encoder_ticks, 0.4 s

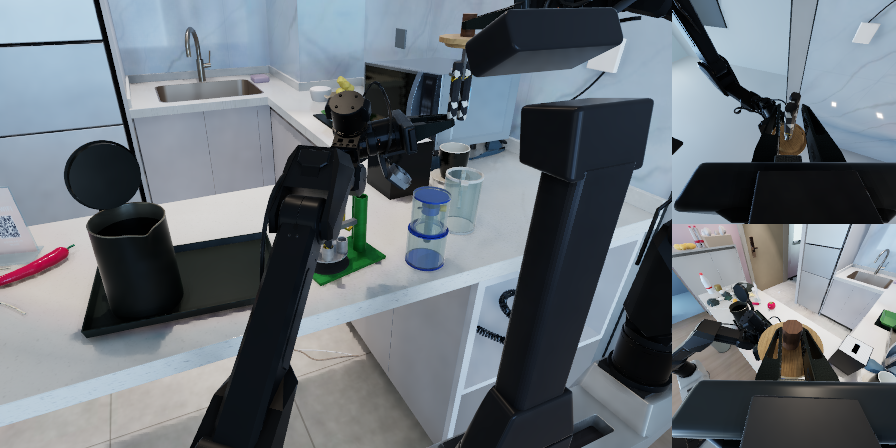R joints 10 89 -110 31 33 -8, 347 -171 470, 69 70 -18, 71 -70 -1, 22. L joints -39 145 -118 -57 -66 154, 351 -148 312, -30 -93 20, 95 -31 -1, 28. Camera -278 333 533, 80 -34 -49, -39 -92 0
2160,3066,798,2397,2425,1962,22,1601,3696,703,1402,1292,3802,28

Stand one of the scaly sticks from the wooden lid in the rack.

2160,3066,798,2397,2425,1962,0,1590,3702,668,1437,1304,3809,21
